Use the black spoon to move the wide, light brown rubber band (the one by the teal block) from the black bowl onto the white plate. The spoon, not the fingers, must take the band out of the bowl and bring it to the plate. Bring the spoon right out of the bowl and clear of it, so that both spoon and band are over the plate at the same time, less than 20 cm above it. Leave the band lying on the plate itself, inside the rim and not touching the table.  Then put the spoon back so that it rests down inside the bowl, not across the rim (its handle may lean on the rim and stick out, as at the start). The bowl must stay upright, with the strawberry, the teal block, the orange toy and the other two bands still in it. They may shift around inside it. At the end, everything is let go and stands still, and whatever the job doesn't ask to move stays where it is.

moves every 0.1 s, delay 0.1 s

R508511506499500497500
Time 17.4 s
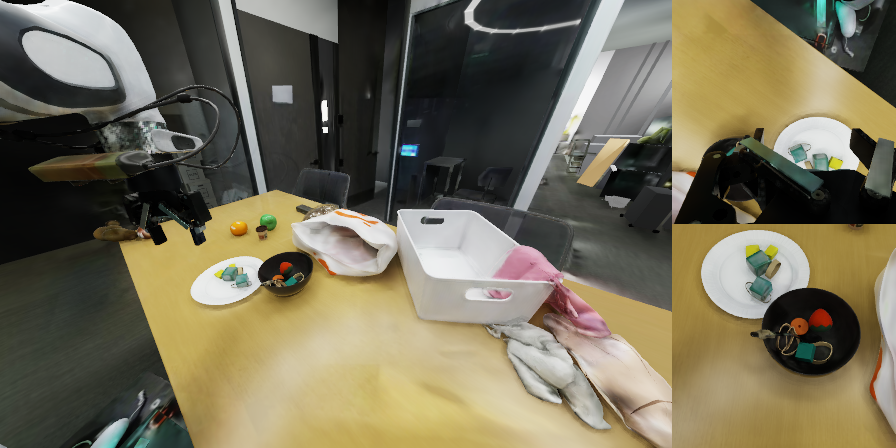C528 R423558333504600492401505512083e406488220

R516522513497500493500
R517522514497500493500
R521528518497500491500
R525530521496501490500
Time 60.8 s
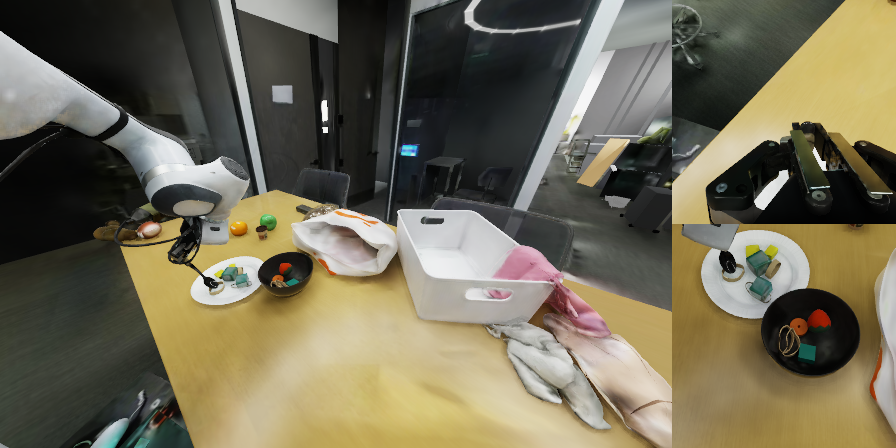C528 R386589365433574505505498600014e415480258

R497455501500498492490
R499442499501496489490
R510445493502489488490
R521453489503483487490
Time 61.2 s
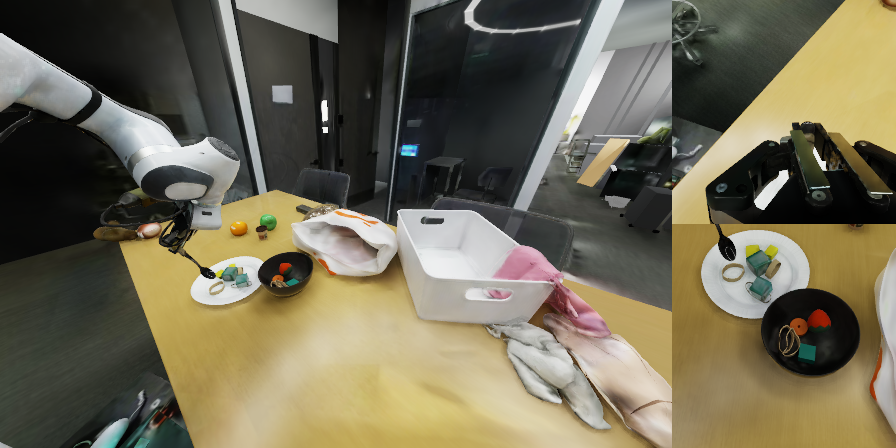C528 R385579366437577505504497600014e414480254

R534472486503478487490
R544487486503476488490
R552498486503474490490
R555503486503472491490
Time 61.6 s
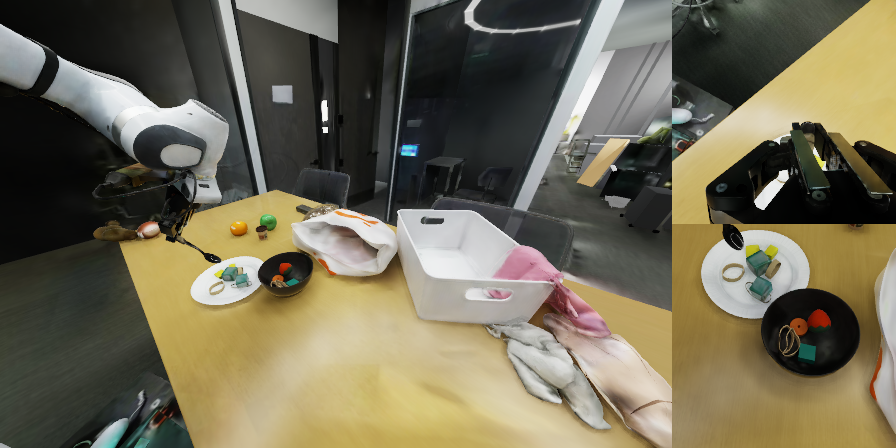C528 R391570363447585498485493599014e414480250

R557505488503471492490
R557505489503471492490
R543503493502478494490
R543502493501479494490
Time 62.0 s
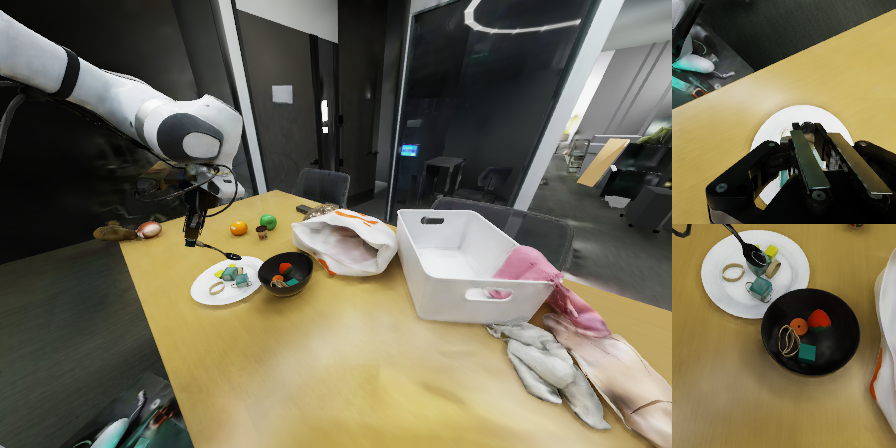C528 R404572359455589490463491593014e415480252

R546502492502477493490
R541500493501481494490
R545501492501480494490
R549501492501478493490
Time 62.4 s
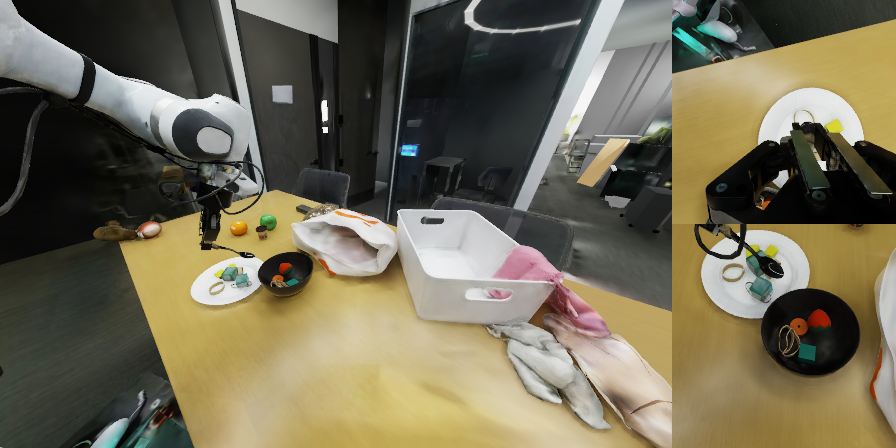C528 R415574358463592485445491583014e416480255

R545501492501480494490
R548501493501480494490
R551501492501479494490
R547500493501481494490
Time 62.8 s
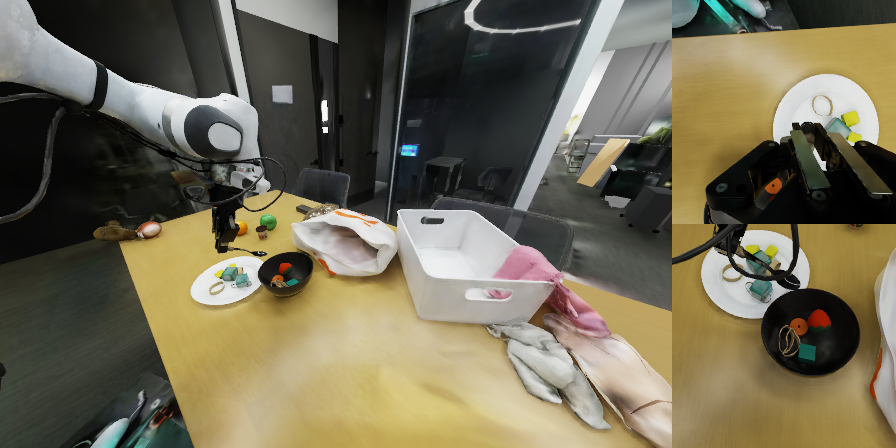C528 R426576356471594482431493572014e417480256

R549505494501481494490
R550510495502480493490
R550512497502480493490
R542524499503484494490
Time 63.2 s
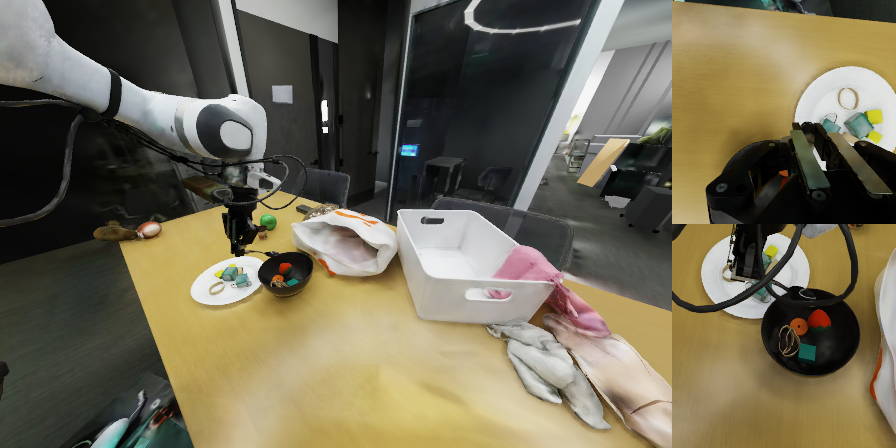C528 R438578354480596480420495560014e418480257

R534535499503487495490
R526535498502490496490
R519536496502493496490
R515532496502494496490
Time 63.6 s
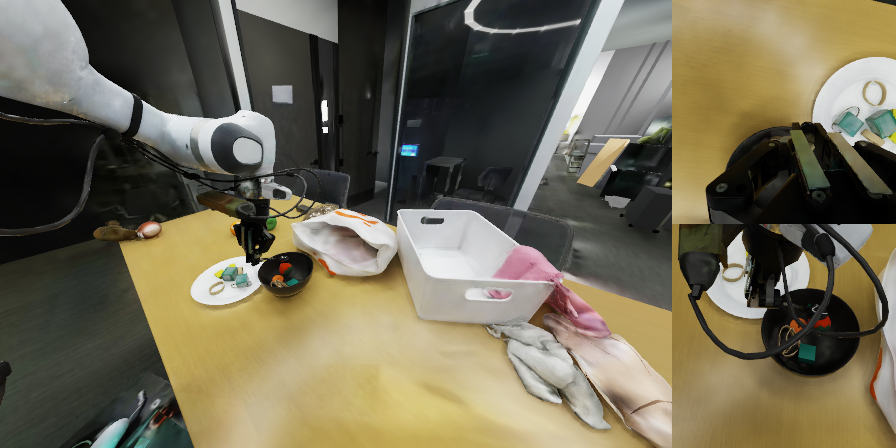C528 R445587354485597481415497552014e419480260

R513528496502495497490
R512521496501496497490
R512518497501496497490
R512515498501496497490
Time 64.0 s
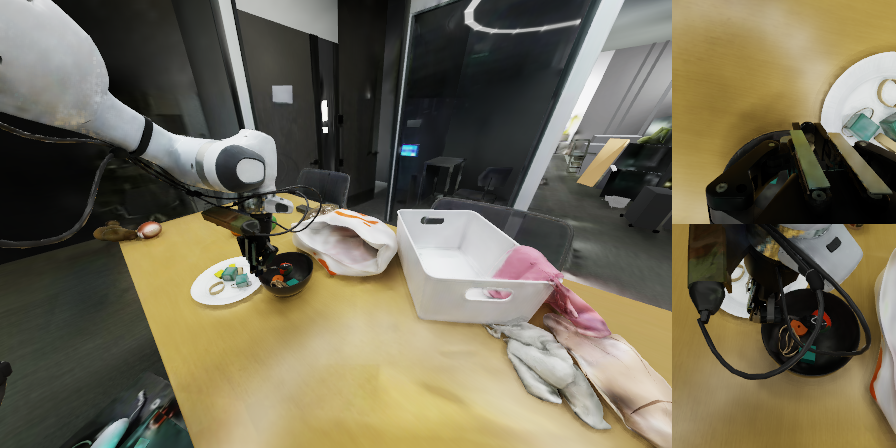C528 R445595354486597481414497551014e420481262

R511516497501496498490
R510514497501496498490
R510514497500496498490
R510514497500496498490
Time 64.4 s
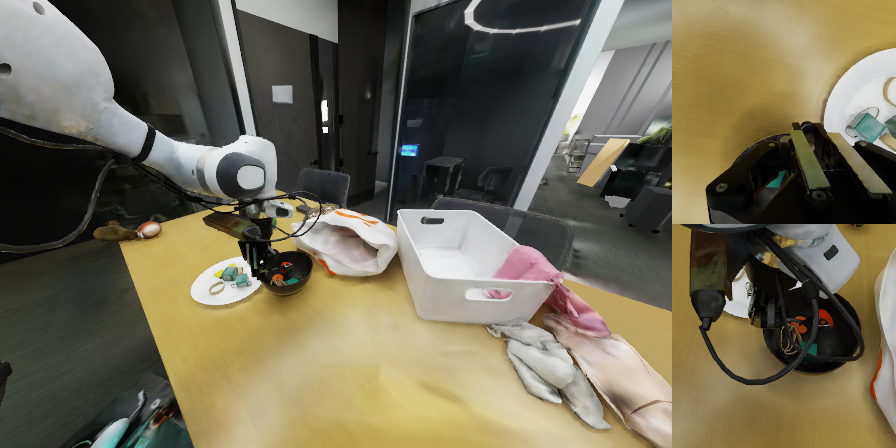C528 R446597354487597482414497551014e420481263

R510515497500496498490
R510515498500496498490
R510511498500496498490
R510508498500496498490
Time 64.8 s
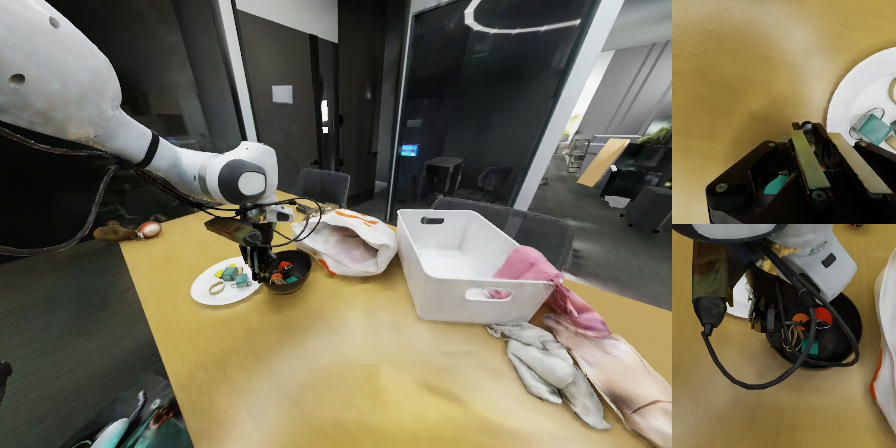C528 R446601354487597482414498551014e421481264

R510504498501496498490
R510502499501496498490
R510501499501496498490
R510501498501496498490
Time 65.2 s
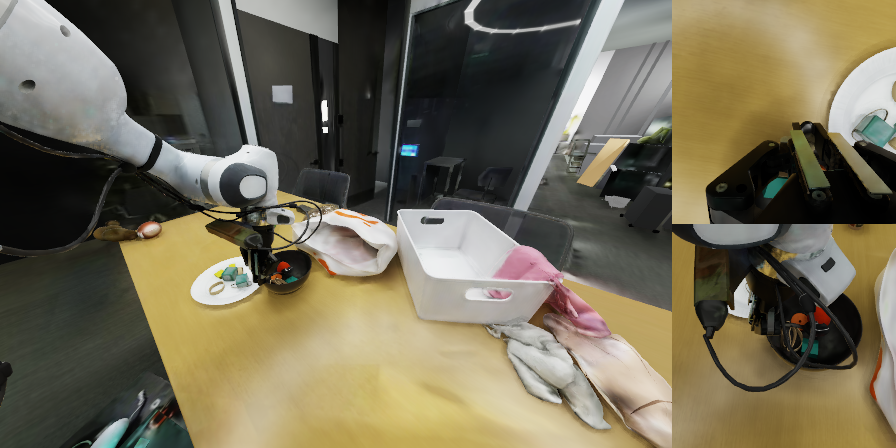C528 R446602354487597482414498551014e421481265

R509501498501497498490
R507500498
R504500499
hold
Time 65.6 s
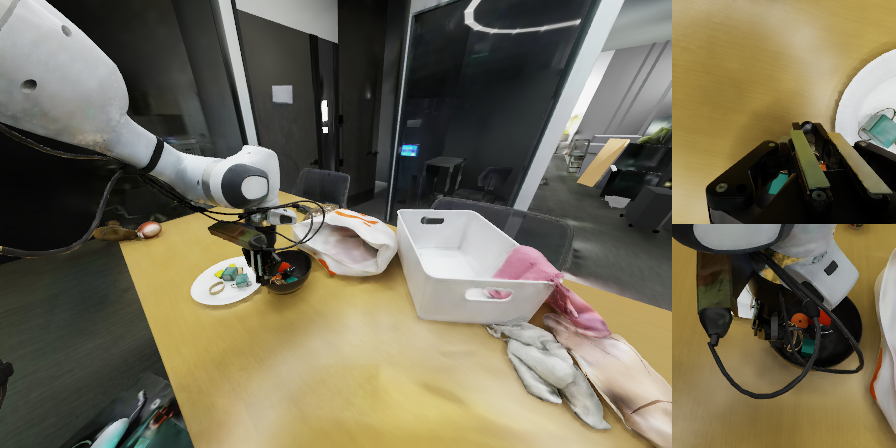C528 R448602353489598482413499549014e421481265

hold
R498499500
hold
hold
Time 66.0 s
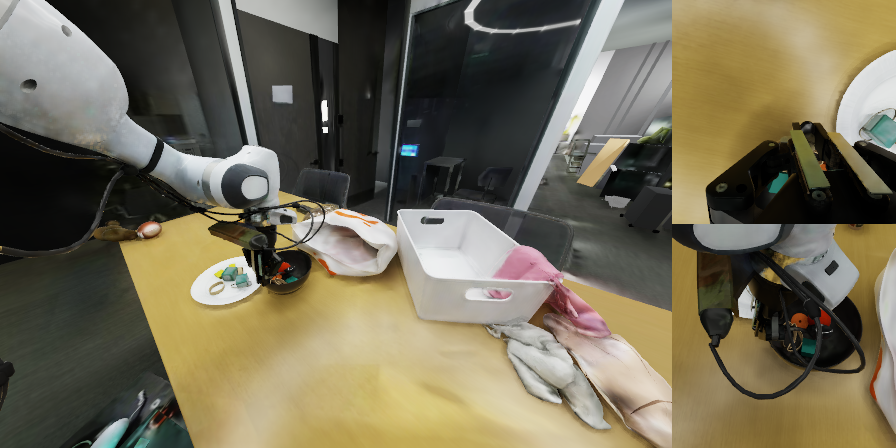C528 R448602354489598482412499548014e421481265

hold
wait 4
R500498499500500500522
R500498500500500500522
R500497500500500500521
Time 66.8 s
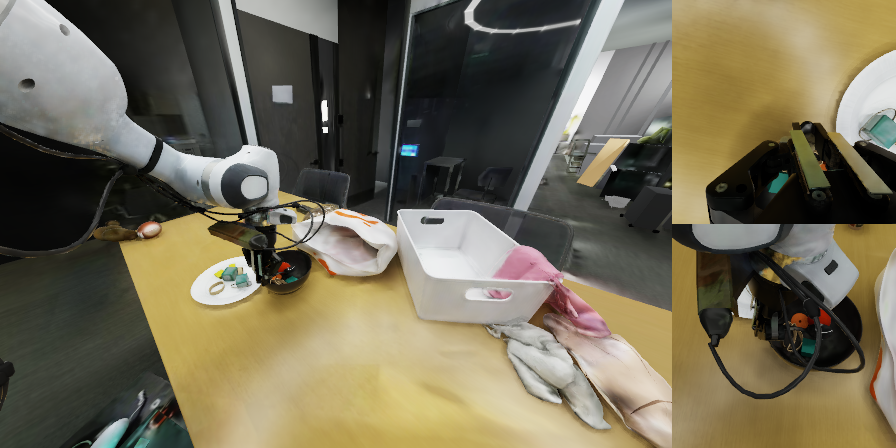C528 R448602353489598482412499548018e421481265

R500497500499500500514
R501490501499500501506
R501484502
R503461504
